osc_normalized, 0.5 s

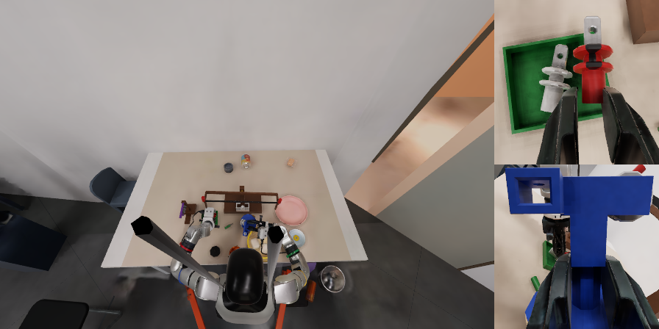R 278 15 163, 14 99 0, 74 -11 66, 20. L 349 207 47, 64 -3 -77, -5 -100 0, 16. Camera -71 -6 1077, 63 2 -78, 3 -100 0

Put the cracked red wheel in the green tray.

[0.000, 0.000, 0.000, 0.000, 0.000, 0.000, 1.00, -0.013, 0.005, -0.109, -0.017, 0.033, 0.000, 1.00]
